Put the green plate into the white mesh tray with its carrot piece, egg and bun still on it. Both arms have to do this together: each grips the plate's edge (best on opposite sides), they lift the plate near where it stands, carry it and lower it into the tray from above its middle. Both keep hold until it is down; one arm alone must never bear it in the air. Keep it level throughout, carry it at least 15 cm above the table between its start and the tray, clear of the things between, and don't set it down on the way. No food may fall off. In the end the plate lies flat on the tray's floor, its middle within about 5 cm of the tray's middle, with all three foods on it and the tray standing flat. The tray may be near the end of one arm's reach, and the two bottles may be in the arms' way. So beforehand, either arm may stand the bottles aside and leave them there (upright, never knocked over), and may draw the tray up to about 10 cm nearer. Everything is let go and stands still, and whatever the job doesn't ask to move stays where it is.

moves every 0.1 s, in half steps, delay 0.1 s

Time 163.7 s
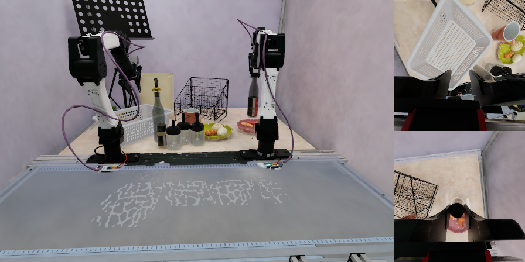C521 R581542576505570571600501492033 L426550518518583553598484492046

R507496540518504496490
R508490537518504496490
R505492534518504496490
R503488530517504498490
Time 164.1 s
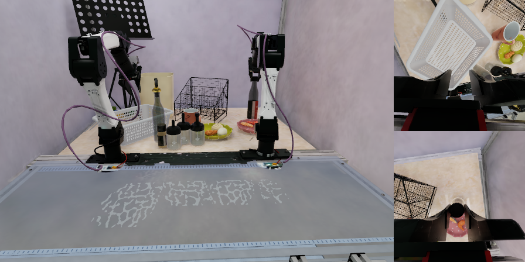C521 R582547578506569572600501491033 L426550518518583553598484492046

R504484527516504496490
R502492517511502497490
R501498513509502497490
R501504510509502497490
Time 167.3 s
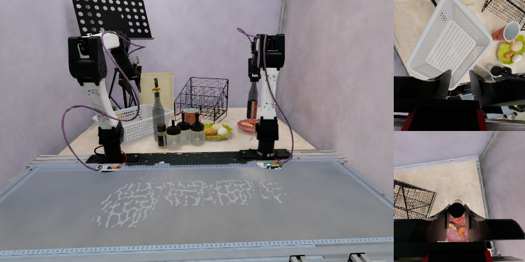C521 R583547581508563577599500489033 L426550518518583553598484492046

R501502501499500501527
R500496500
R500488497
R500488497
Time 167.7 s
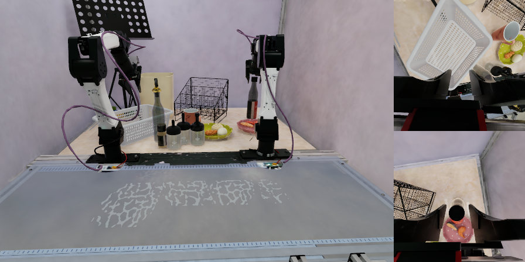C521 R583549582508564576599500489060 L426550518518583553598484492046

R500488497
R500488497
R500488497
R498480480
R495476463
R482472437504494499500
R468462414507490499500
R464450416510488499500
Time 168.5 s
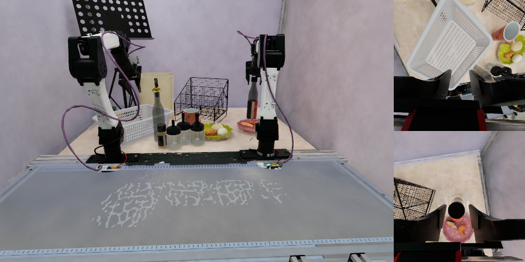C521 R582551578508566574599501489060 L426550518518583553598484492046

R448446425517480500500
R440460431518474499500
R428484427516468499500
R443484449513474499500
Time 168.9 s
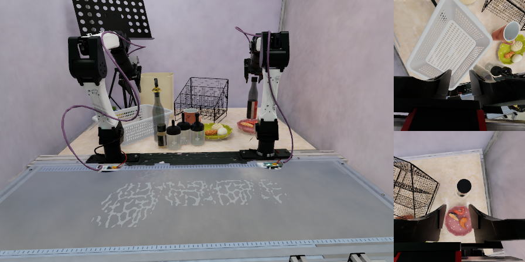C521 R576547566504563578600501494060 L426550518518583553598484492046

R442476456516472499500
R439474456518470499500
R425486441517464500500
R439482453514470500500
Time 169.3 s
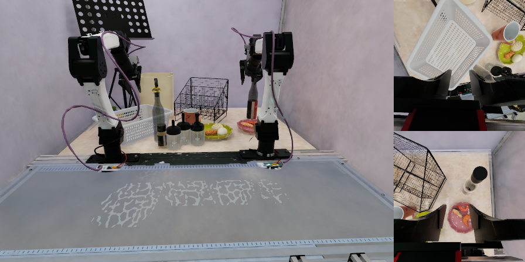C521 R567548558496560580600501505060 L426550518518583553598484492046

R439476456517470500500
R436480456517470500500
R422494441517464500500
R439490453514470500500
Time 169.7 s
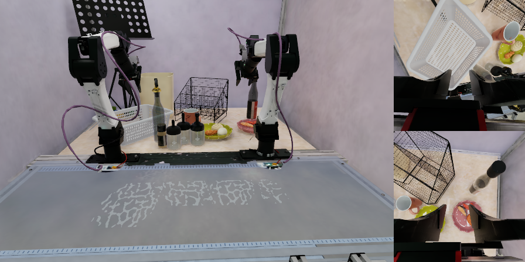C521 R558547551485556582599502517060 L426550518518583553598484492046

R440482455516470502500
R439482456517470503500
R424492443517466503500
R439492453513470502500
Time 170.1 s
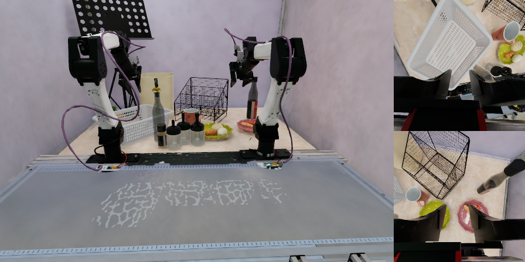C521 R549548544475552582596502528060 L426550518518583553598484492046

R439486456516472502500
R437486457514472503500
R422496444515466505500
R445494456513474502500
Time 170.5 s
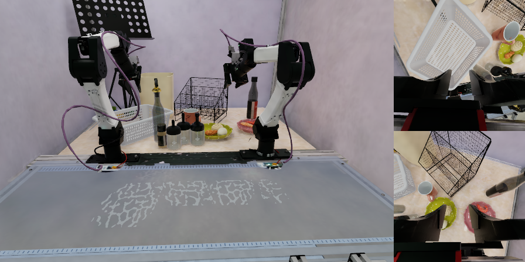C521 R539548536463548580591502541060 L426550518518583553598484492046

R447490459514476503500
R444488459514476506500
R428496447514472506500
R447494459511478506500
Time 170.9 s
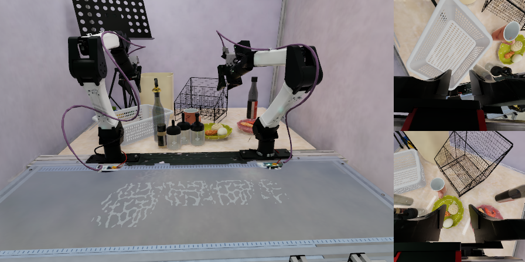C521 R530549529451544576585501553060 L426550518518583553598484492046

R449490460513482507500
R447488462513482507500
R433494450512478510500
R447492462511482509500
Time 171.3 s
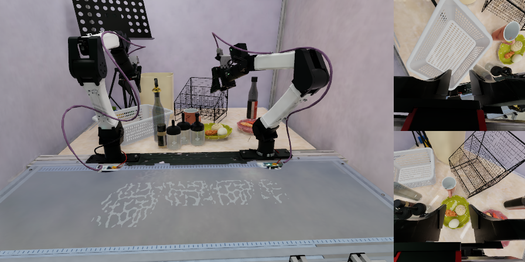C521 R520549522441540571577500564060 L426550518518583553598484492046

R451490466511484509500
R450488465510484510500
R433490453511478512500
R450490462510482510500
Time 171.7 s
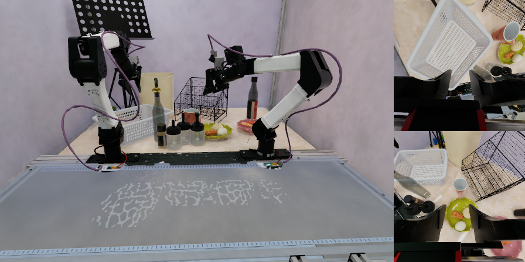C521 R511550515432536564569500572060 L426550518518583553598484492046

R451490466510484510500
R447488465510484513500
R430490453510478513500
R446496463507484510500
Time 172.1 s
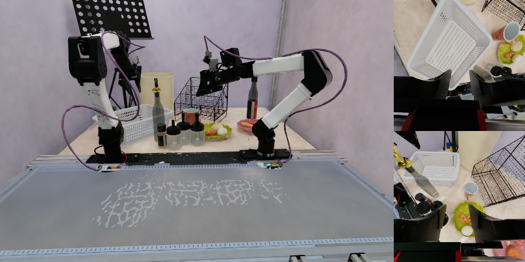C521 R502550508424531557560500580060 L426550518518583553598484492046

R446496469507484510500
R444494467507484513500
R429494454507478513500
R421496448507474513500
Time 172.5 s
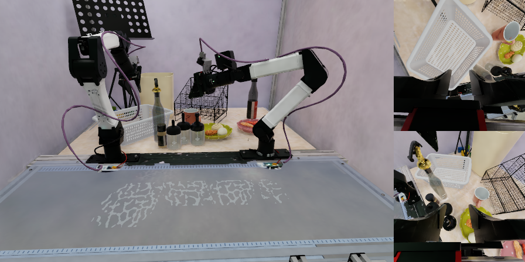C521 R493551501417527549551500586060 L426550518518583553598484492046

R422494453508476514500
R433490461507480516500
R441490470507484513500
R451486478507486513500
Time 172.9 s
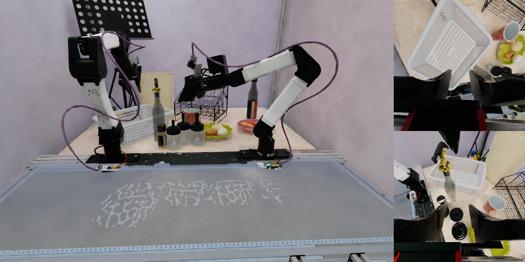C521 R480553493410523538539500592060 L426550518518583553598484492046

R455484482505488511500
R464482485505490511500
R471480487504492510500
R473476492504492510500
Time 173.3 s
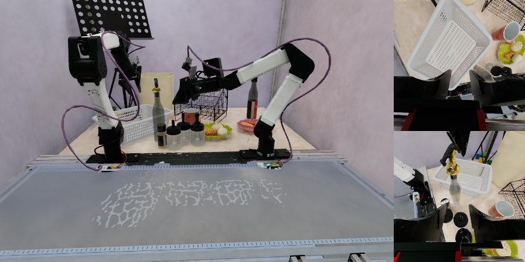C521 R475554491409521535536500593060 L426550518518583553598484492046

R475476497504494507500
R475478499504494507500
R473474501504496507500
R470464501504494510500
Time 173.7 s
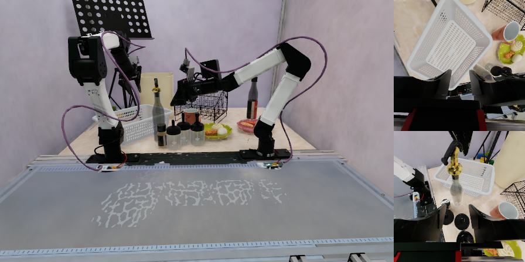C521 R473556491409521534535500594060 L426550518518583553598484492046

R475458499505494511500
R479456498505494511500
R484460498505496511500
R486462497504496510500
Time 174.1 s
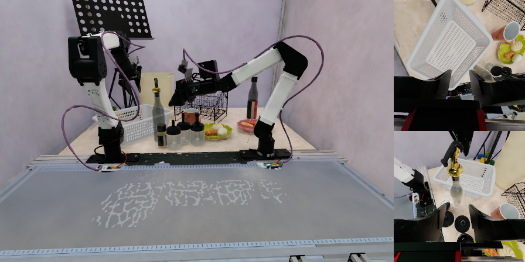C521 R472556492408521534535500594060 L426550518518583553598484492046

R486462497504496510500
R486466497504496507500
R486466497504496507500
R487466495504496507500
R489466497504496507500
R489466497504496507500
R490466498504496507500
R489466500504496507500
R490466498504496507500
R490466498504496507500
R490466498504496507500
R490466498504496507500
R489466500504496507500
